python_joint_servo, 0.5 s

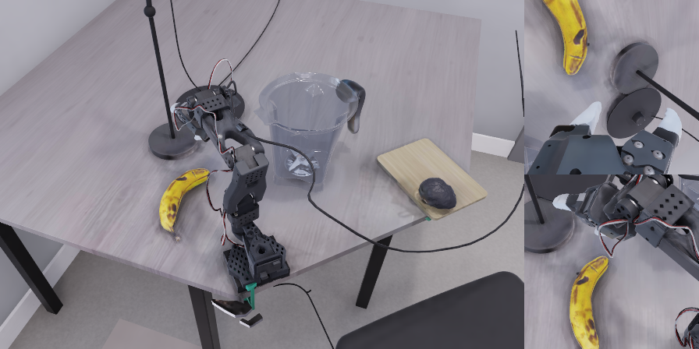R joints -9 -16 12 65 22, 238 35 137, 47 7 -88, 77 45 45, 61. Camera -449 163 742, 63 -25 -73, -37 -93 0
arm.servo_j([-0.155, -0.284, 0.202, 1.132, 0.385])
arm.gripper.move(0.061)

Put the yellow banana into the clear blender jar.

arm.servo_j([-0.251, -0.189, 0.349, 1.122, 0.300])
arm.gripper.move(0.062)
